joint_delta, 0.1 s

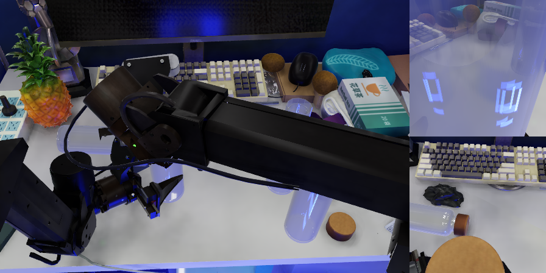R joints 54 127 120 -42 42 36, 419 83 206, 81 0 -58, 2 -100 3, 49. L joints -12 125 48 65 49 10, 422 79 71, 46 -88 -13, -88 -47 2, 63. Camera -25 56 625, 69 -8 -72, -11 -99 0

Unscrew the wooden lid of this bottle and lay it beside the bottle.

R494472455553480459459 L500501500499499501460
